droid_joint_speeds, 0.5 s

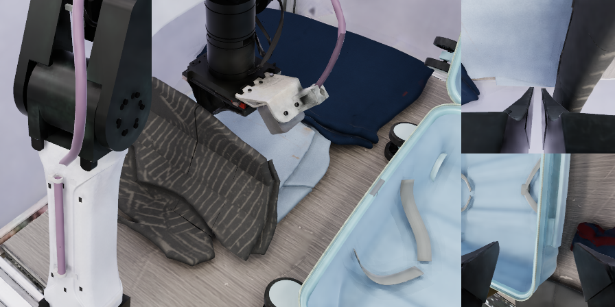R joints -14 70 53 -32 -38 5, 306 -276 170, 65 47 -60, 13 -84 -52, 88. L joints 12 107 96 -80 0 104, 339 415 137, -2 -1 -100, -100 4 2, 7. Camera -115 -12 698, 52 46 -72, 65 -76 -1

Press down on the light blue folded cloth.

[0.00, 0.00, 0.00, 0.00, 0.00, 0.00, 0.00, -0.06, 0.53, 0.53, -0.08, -0.01, -0.05, 1.00]
